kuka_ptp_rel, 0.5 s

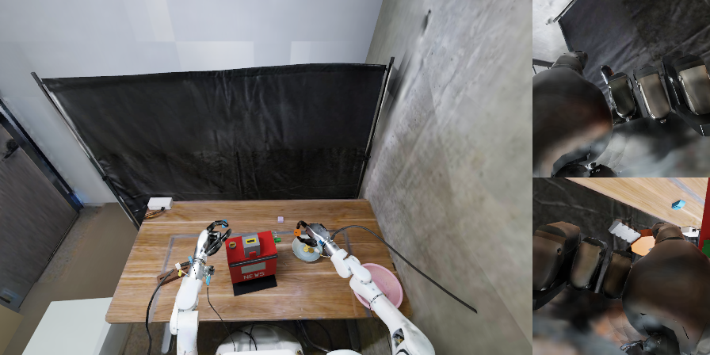R joints -52 -70 -17 -108 -11 7 -10, 607 -215 250, 40 66 -64, -88 8 -47, 32, tips 3 -137 244, 3 -178 244, 13 -140 144, 30 -147 140, 45 -146 122. L joints 67 2 0 -158 5 45 -14, 497 104 482, 45 -88 13, 88 42 -22, 21, tips -38 142 237, -38 171 236, -17 145 148, 0 151 137, 18 158 128. Camera -85 -9 1340, 71 -4 -71, -5 -100 1

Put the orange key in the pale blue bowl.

R: PTP_REL {A1 7.32, A2 3.64, A3 -4.16, A4 7.82, A5 -1.16, A6 0.49, A7 15.48}
R: GRIP(0.0)
L: PTP_REL {A1 0.03, A2 -0.01, A3 -0.04, A4 -0.08, A5 -0.02, A6 0.06, A7 -0.05}
L: GRIP(23.9)
